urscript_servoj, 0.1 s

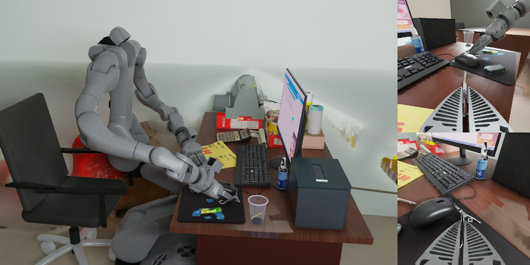R joints -97 -62 3 -87 30 -12 54, 505 -340 22, 48 59 -64, 77 -64 -1, 4. L joints 91 43 45 -125 -23 23 -1, 389 -113 18, 52 -74 -43, -82 -58 0, 9. Camera 548 -1760 810, -11 93 -34, 99 11 0
servoj([-1.6979, -1.0796, 0.0507, -1.5147, 0.5312, -0.2174, 0.9509]) # right
rq_move(246) # right
servoj([1.5900, 0.7533, 0.7858, -2.1759, -0.4014, 0.3929, -0.0109]) # left
rq_move(236) # left

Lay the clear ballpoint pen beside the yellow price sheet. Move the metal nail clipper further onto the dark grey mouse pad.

rq_move(252) # right
servoj([1.5896, 0.7530, 0.7860, -2.1750, -0.4011, 0.3928, -0.0112]) # left
rq_move(244) # left
